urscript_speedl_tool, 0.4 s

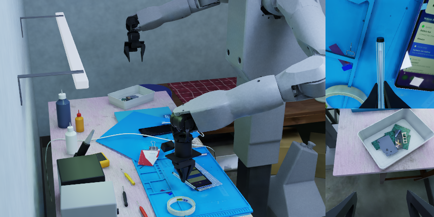R -141 727 2381, 12 73 -68, -98 0 -18, 63. L 71 838 1382, 4 100 -5, 82 0 57, 7. Camera 888, 0 39 92, 100 0 0

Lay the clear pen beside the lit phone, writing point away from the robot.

speedl(in_tool([0.000, 0.000, 0.000, 0.00, 0.00, 0.00]), a=5) # right
rq_move(73) # right
speedl(in_tool([-0.022, 0.026, 0.001, 0.05, -0.01, 0.67]), a=5) # left
rq_move(255) # left
